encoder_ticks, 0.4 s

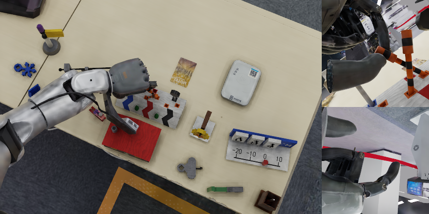R joints 24 -21 -3 -118 75 -2 9, 316 -347 164, 40 -8 -91, 90 24 37, 60, tips -69 126 35, -20 212 74, -19 121 31, -40 123 35, -59 115 34. L joints -33 27 -45 -62 -59 12 -23, 462 204 92, 45 -16 -88, -57 71 -41, 9, tips 45 -121 80, 40 -140 115, 16 -111 61, -1 -116 67, -23 -112 66. Camera 140 -5 1228, 25 13 -96, 47 -88 0
2319,1808,2015,704,2904,2021,2148,60,-69,126,35,-20,212,74,-19,121,31,-40,123,35,-59,115,34,1669,2354,1531,1341,1375,2185,1782,9,45,-121,80,40,-140,115,16,-111,61,-1,-116,67,-23,-112,66

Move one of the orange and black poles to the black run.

2319,1808,2015,704,2904,2021,2148,60,-69,126,35,-20,212,74,-19,121,31,-40,123,35,-59,115,34,1670,2375,1534,1306,1386,2164,1785,0,45,-121,80,40,-140,115,16,-111,61,-1,-116,67,-23,-112,66
